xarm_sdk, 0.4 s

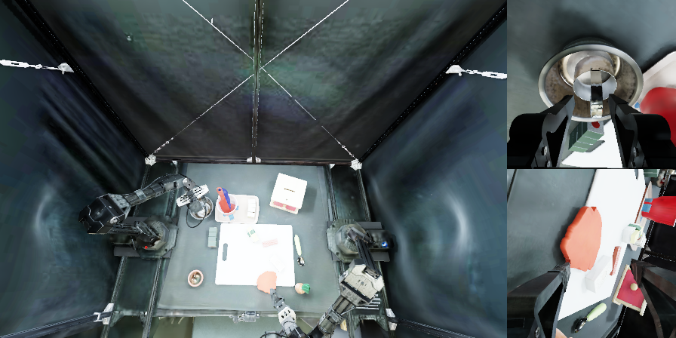R -234 -98 65, 68 48 -55, 44 33 83, 62. L 143 261 71, -27 -20 -94, 51 -86 4, 36. Camera -169 8 1127, 44 -1 -90, 2 -100 2
right.set_servo_cartesian([-233.6, -97.9, 65.3, 123.5, 0.9, 125.7])
right.set_gripper_position(844)
left.set_servo_cartesian([142.5, 260.7, 71.1, 177.8, 19.2, 29.7])
left.set_gripper_position(485)

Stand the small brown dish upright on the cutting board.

right.set_servo_cartesian([-233.6, -97.9, 65.3, 123.4, 1.0, 125.7])
right.set_gripper_position(850)
left.set_servo_cartesian([141.6, 262.5, 88.5, 179.2, 19.6, 30.6])
left.set_gripper_position(490)
